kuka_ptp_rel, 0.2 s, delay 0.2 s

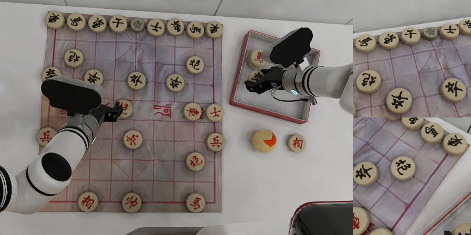R joints 55 89 -144 -85 -126 -57 213, 390 -88 65, 29 21 -93, 58 -82 0, 45. L joints -38 -54 1 -113 21 32 58, 321 285 77, 48 -13 -86, -26 -96 0, 57. Camera 153 209 870, 17 -11 -98, -1 -99 11

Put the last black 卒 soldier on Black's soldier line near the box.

R: PTP_REL {A1 0.00, A2 0.04, A3 0.04, A4 0.08, A5 0.12, A6 -0.09, A7 -0.08}
R: GRIP(38.0)
L: GRIP(57.5)
